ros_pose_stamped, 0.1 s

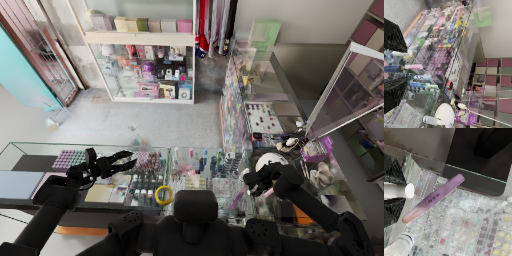R 274 -323 116, -5 16 -99, 96 28 -1, 20. L 337 302 346, 61 -71 -34, -76 -65 0, 39. Camera -108 -3 1114, 64 3 -77, 4 -100 0
right_pose: {position: {x: 0.2737, y: -0.3226, z: 0.1164}, orientation: {x: -0.600, y: -0.796, z: -0.046, w: 0.069}}
right_gripper: {position: 0.0198}
left_pose: {position: {x: 0.3365, y: 0.3025, z: 0.3460}, orientation: {x: 0.744, y: -0.343, z: 0.522, w: 0.238}}
left_gripper: {position: 0.0393}

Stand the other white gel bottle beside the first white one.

right_pose: {position: {x: 0.2820, y: -0.2853, z: 0.1402}, orientation: {x: -0.626, y: -0.768, z: -0.086, w: 0.103}}
right_gripper: {position: 0.0000}
left_pose: {position: {x: 0.3365, y: 0.3024, z: 0.3457}, orientation: {x: 0.744, y: -0.343, z: 0.522, w: 0.238}}
left_gripper: {position: 0.0399}
